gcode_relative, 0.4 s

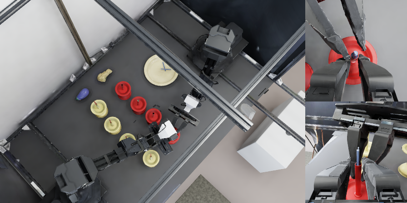R -135 -17 133, -19 98 -3, 98 19 2, 15. L -134 -2 106, -19 -64 -74, -96 28 0, 10. Camera -250 230 1462, 20 -20 -96, -72 -69 0

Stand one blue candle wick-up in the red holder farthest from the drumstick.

T1 G91 G1 X-0.3 Y-38.2 Z-3.7 A-5.4 B-1.8 C1.9 S16.3
T2 G91 G1 X1.0 Y2.2 Z5.5 A-0.2 B-0.3 C0.2 S26.1
